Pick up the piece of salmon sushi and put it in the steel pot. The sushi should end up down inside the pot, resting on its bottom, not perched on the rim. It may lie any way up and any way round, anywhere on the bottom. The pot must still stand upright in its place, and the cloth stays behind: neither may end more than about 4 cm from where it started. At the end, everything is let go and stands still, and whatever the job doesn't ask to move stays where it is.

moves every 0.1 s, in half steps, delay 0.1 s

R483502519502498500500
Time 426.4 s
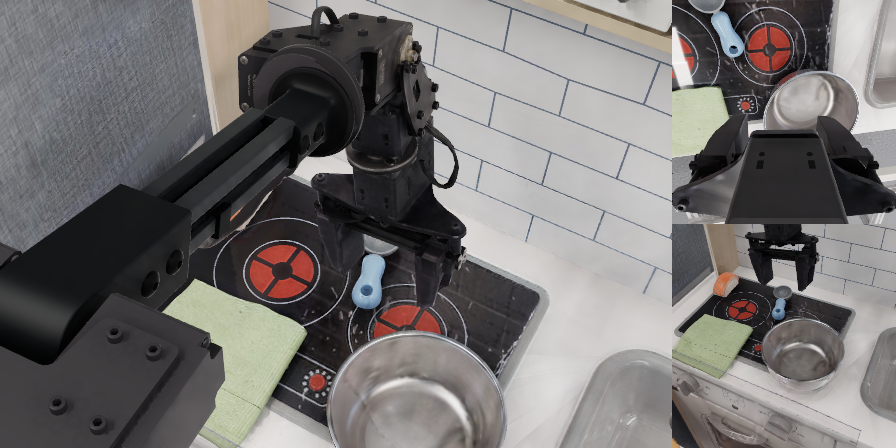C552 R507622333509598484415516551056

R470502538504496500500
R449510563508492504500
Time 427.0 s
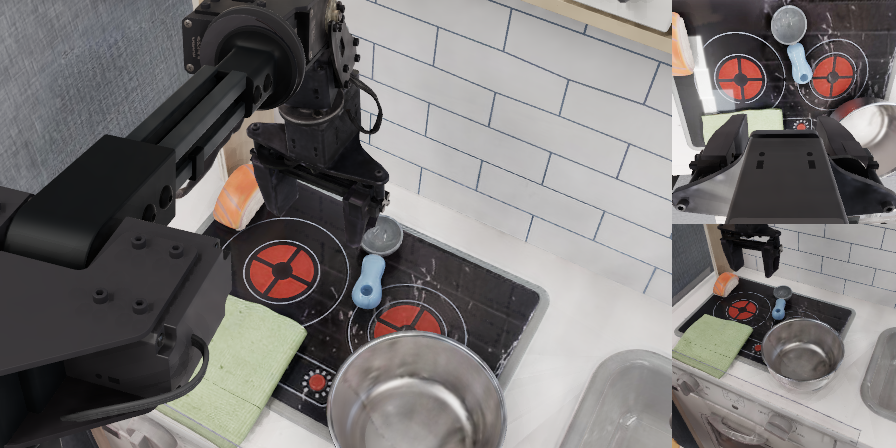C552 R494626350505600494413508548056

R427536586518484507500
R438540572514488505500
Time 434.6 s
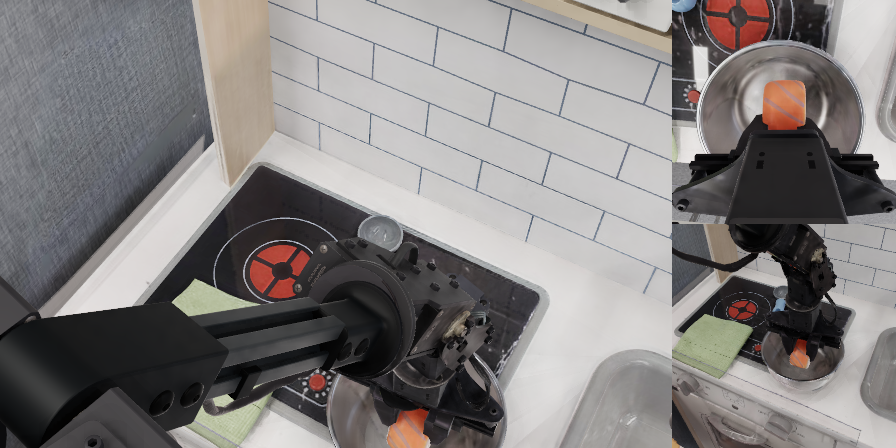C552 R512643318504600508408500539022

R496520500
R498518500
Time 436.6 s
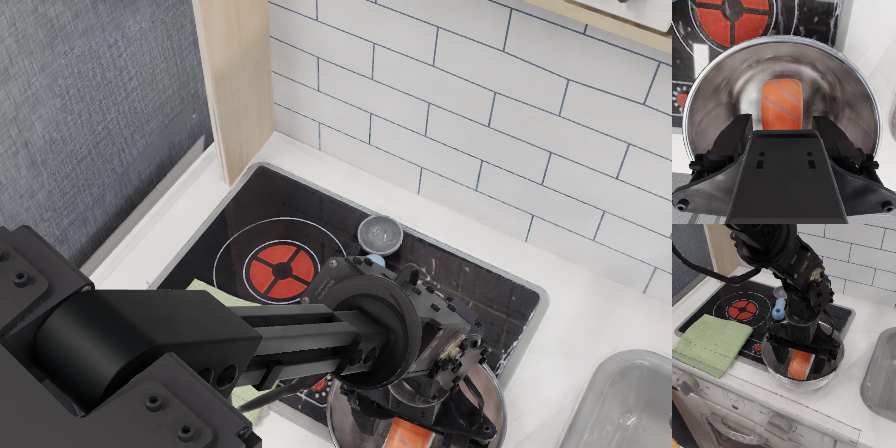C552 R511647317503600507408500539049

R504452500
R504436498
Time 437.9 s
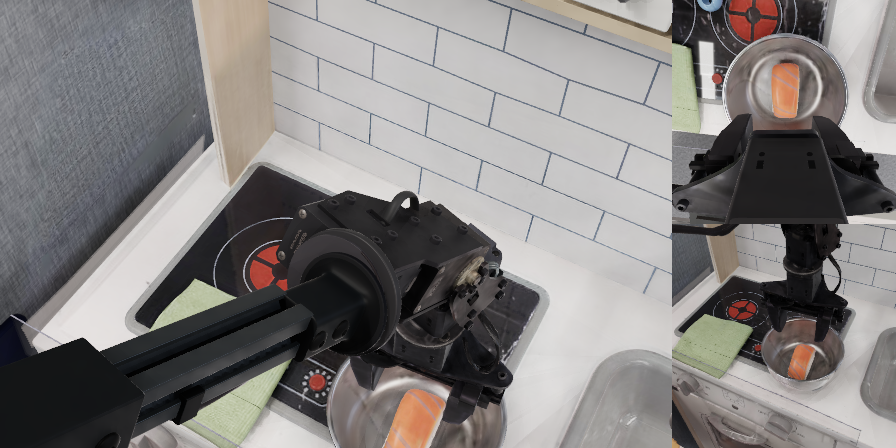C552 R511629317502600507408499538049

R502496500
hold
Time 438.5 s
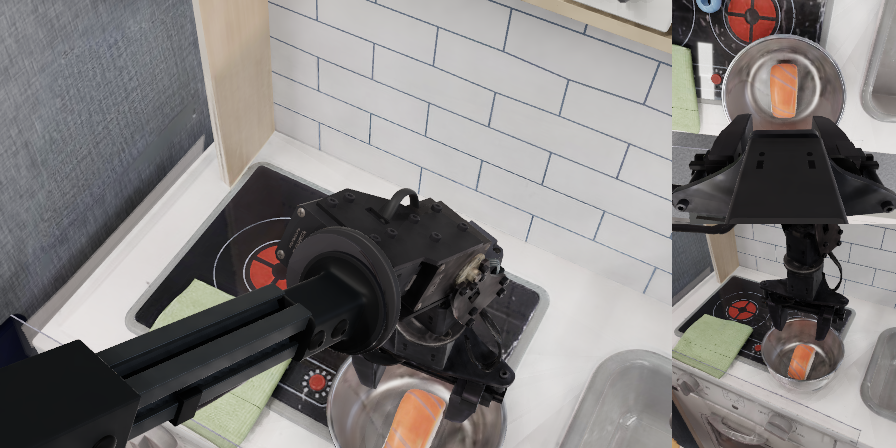C552 R511629317502600507408499539049

hold
hold
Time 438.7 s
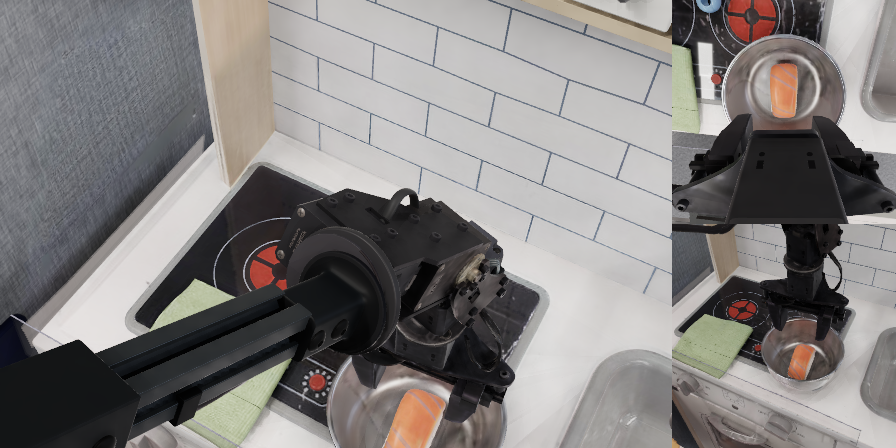C552 R511629317502600508408499539049

hold
hold
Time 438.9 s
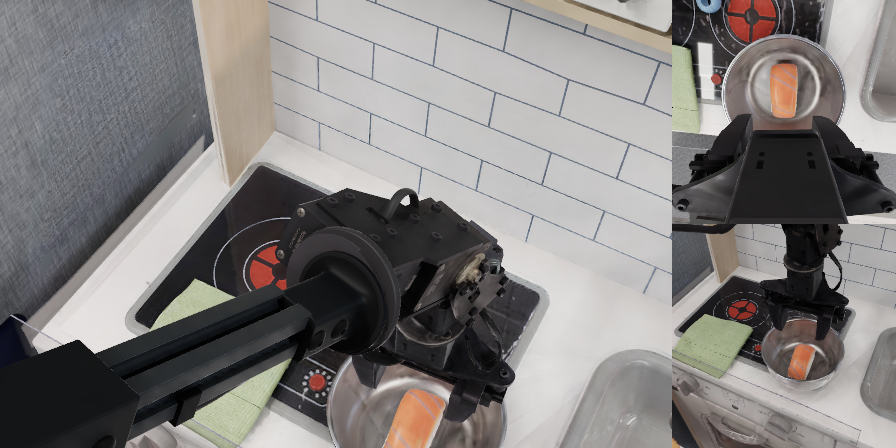C552 R511628317502600508408499539049

hold
hold
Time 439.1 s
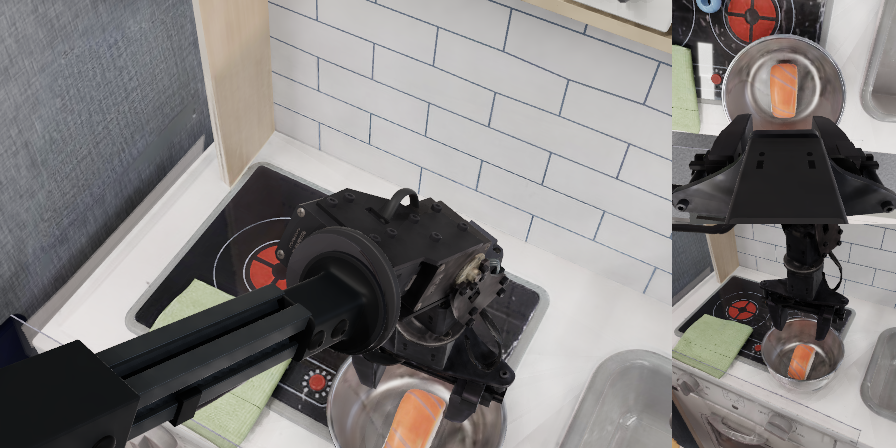C552 R511628317502600508408499539049

hold
hold
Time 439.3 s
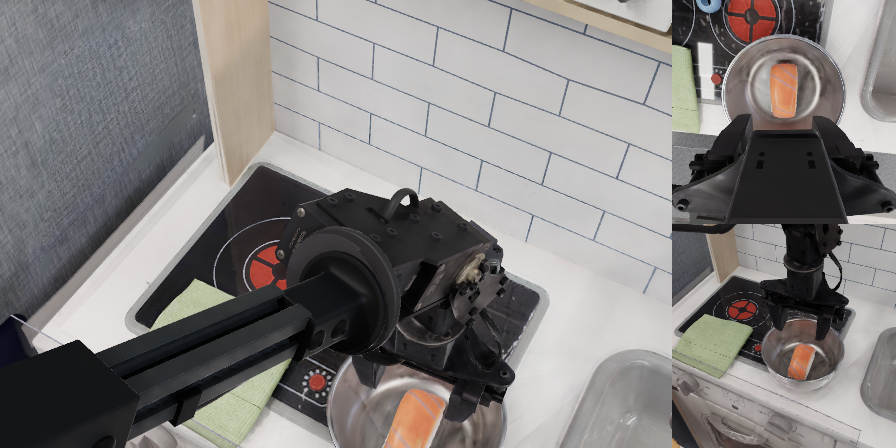C552 R511628317502600508408499539049

done
